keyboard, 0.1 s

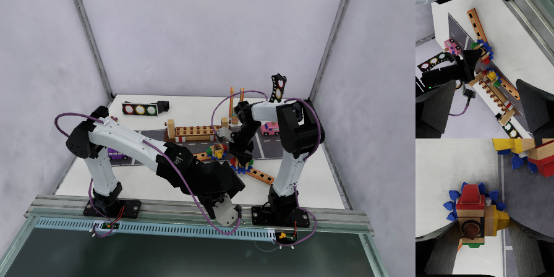R 134 770 693, -34 94 -2, 6 4 100, 64. L 51 632 460, 63 71 33, -63 71 -31, 87. Camera 819, -1 69 73, 100 1 0

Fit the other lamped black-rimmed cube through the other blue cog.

R> d1 f3 s2 x42 L> x1
